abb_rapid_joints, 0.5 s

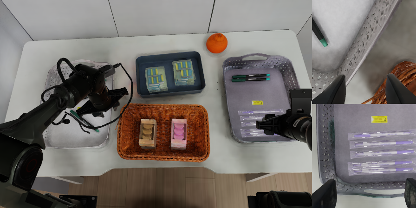R joints -2 52 -35 0 48 0, 218 -313 203, 46 -3 -89, -5 -100 0, 64. L joints -20 99 -66 5 59 -50, 303 195 129, 2 3 -100, 44 -90 -2, 37. Camera -2 1 864, 40 4 -92, -3 -100 -6
T_ROB_R: MoveAbsJ [-1.7,52.4,-35.0,-0.5,48.3,0.0], vmax, fine, tool0;
T_ROB_R: g_MoveTo 64.4;
T_ROB_L: MoveAbsJ [-20.4,98.7,-65.5,4.5,59.1,-50.1], vmax, fine, tool0;
T_ROB_L: g_MoveTo 37.1;

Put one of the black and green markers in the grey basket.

T_ROB_R: g_MoveTo 64.8;
T_ROB_L: MoveAbsJ [-1.4,100.9,-68.7,-2.3,62.6,-41.4], vmax, fine, tool0;
T_ROB_L: g_MoveTo 36.8;
